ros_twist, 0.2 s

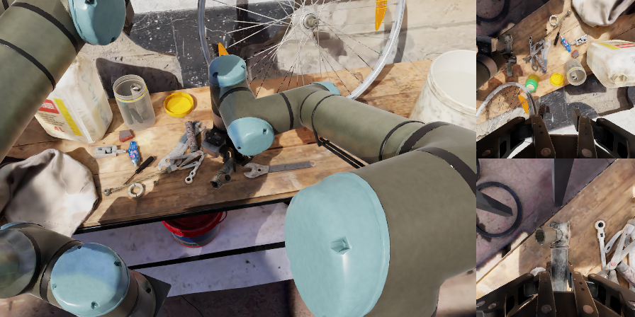R 403 195 57, 0 0 -100, 21 98 0, 26. L 409 431 411, 45 0 -89, 1 100 0, 46. Camera -96 -3 844, 54 19 -82, 34 -94 0

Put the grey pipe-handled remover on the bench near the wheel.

right_twist: {linear: {x: 0.005, y: -0.007, z: -0.005}, angular: {x: 0.00, y: 0.01, z: -0.03}}
right_gripper: {position: 0.000}
left_twist: {linear: {x: 0.000, y: 0.000, z: 0.000}, angular: {x: 0.00, y: 0.00, z: 0.00}}
left_gripper: {position: 0.046}
